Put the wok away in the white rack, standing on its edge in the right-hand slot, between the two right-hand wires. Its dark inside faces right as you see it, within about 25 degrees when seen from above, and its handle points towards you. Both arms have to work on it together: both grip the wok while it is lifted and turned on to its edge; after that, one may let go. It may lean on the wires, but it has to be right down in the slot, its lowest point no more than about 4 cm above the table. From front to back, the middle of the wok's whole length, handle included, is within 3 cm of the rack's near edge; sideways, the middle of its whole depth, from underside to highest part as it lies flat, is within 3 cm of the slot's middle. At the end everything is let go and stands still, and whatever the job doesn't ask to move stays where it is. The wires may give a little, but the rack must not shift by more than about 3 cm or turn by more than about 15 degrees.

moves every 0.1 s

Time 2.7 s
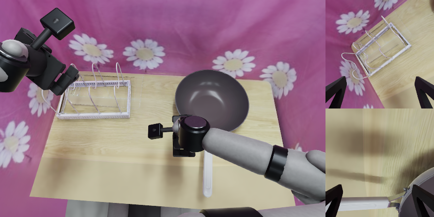C564 R516663301498600496502504600089e572575249 L440593329506582556577532444089e397530236

R505500499500496500483 L503504501501504503469
R511501497499493500483 L509506503503508505469
R516501497499492500491 L512511502503511507481
R519502498499492499500 L515513502503513507500e511495502
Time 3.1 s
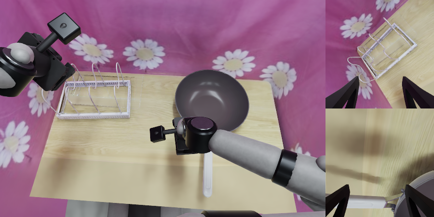C564 R518662300496600496491503600071e573572246 L440595331505580559568541439056e397530237

R519503497499492499500e498482489 L515512501503512506500e512494500
R518502497499492499500e497482490 L515507502504512507500
R517498502501491499500 L518504504505513508500
R514498503502491500500 L516508502504512507500
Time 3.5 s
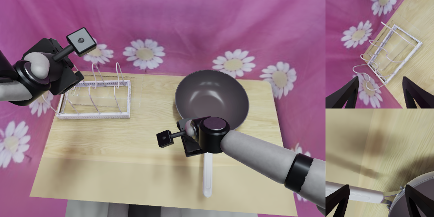C564 R522662300496600496477503597071e572566241 L444599333505577563554551433056e401529238

R516502498500492499500 L515510501503512507500
R517503497499492499500 L514512501503512507500
R516503497499492499500 L514512501502512507500
R516503497499492499500 L514513500502512507500e511496505
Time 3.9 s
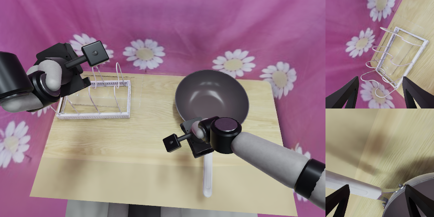C564 R526663299495600496464502593071e573564238 L448603334507574566538560429056e403529241

R516503497499491499500 L515513501503513507500e512496505
R515503497499492499500 L515509501503512507500
R515502497499492499500e497494497 L515507502504512507500
R514502498499491499500e497494498 L516510501504513508500
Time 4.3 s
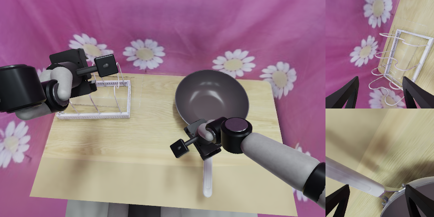C564 R531664297496600493453504588071e572563236 L451606336509571569520567428056e406528243

R513500502500491499500 L514512500503512507500
R509500503501490499500 L514512501503511507500
R511502501501490499500 L514511502503512507500
R511502500500491500500 L514511501503512507500
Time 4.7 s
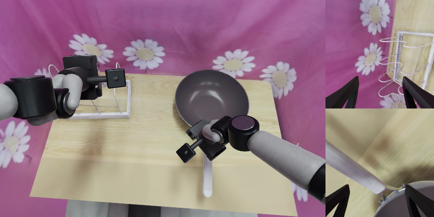C564 R534664297496600493440504580071e572562235 L455610337512569571502571430056e409528247

R511502501500492500500 L512511502503511507500
R511503501501491500500 L513511502504512508500e501505514
R510503500501491500500 L513511502504511507500e499507514
R510503500500492500500 L512512502503511506500
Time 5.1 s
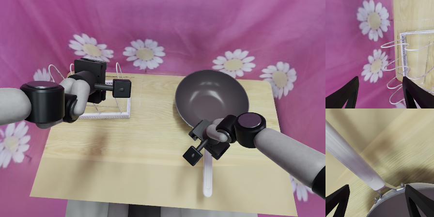C564 R536664297496600493430502571071e572562235 L459615338516567573484574435056e410530252

R510503500500491500500 L513511502503512507500
R509503500500492500500 L513510502503511507500
R508504499500492500500 L511510503504511507500e501507513
R507504500500490500500 L513510503504512508500e498508514
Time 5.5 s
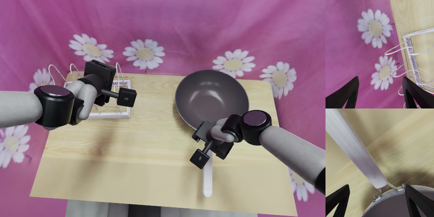C564 R539665296497600493421502561071e572562236 L463619340520565573466575443056e412531256

R507504500500491500500 L511512501503510507500
R505504501500491500500 L511511502503510507500
R505504500500490500500 L513512502503512508500
R505504500500491500500 L510511503503511507500e499508512
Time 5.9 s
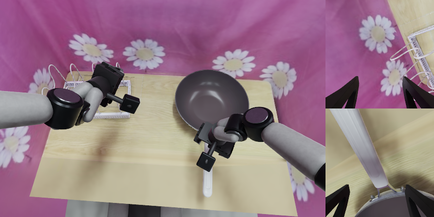C564 R541665296497600492413502550071e572563237 L467622341524563574450573454056e414533260

R504504500500492500500 L512510501503510506500e495510512
R504503501500492500500 L509511501502508506500
R503503501500493500500 L508510500502508506500
R503503501500494500500 L509508500501508506500
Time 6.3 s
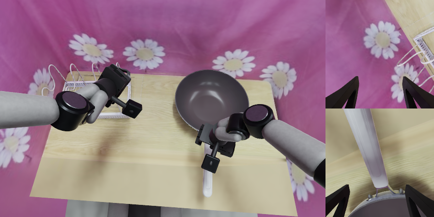C564 R542666296498600492408501540071e572563238 L470625342528561574440571464056e414536264

R502504500500494501500 L506508501501507505500e496507507
R502504500500494500500 L508507501501507505500e493509508
R502503500500495500500 L506508500501505503500
R502503501500496500500 L504505500501504503500
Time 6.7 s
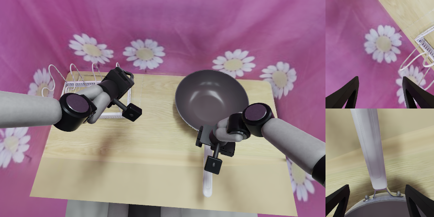C564 R542666296498600492406501533071e572564239 L472628342530562573433568470056e414538266

R503503501500496500500 L505504500501505503500
R502503500500496500500 L506503501501505503500
R501503500 L505504500501504503500e495506504
R502502501500498500500 L506504499501504503500e493507505
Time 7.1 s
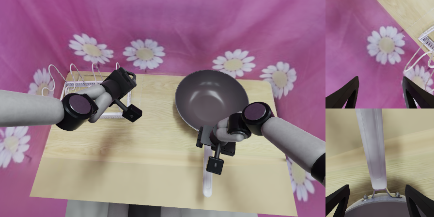C564 R543667296498600492404500529071e572564240 L473630343532561572428565476056e414539268

R502502501500497500500 L504506499500503502500
R502503501501496500500 L504505499500504503500
R501503501500496500500 L505505500500504503500
R501503500500497500500 L505504500501504503500
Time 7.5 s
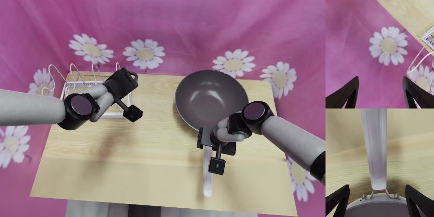C564 R543667296498600492403500524071e572565240 L475630344533560573425564481056e414541269

R501503501500497500500 L505506499501504503500
R502503500500497500500 L505506499500505503500e497505504
R501503500500496500500 L506504500501505503500e496506504
R502502501 L503505499499503502500
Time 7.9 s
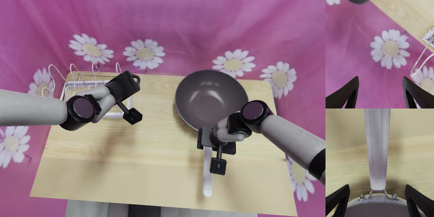C564 R543667296498600492402500519071e572565241 L476633344535561571422561486056e414542270

R501502501 L501502500
R502502501
R501502500 L502501499
R502502500 L502501499
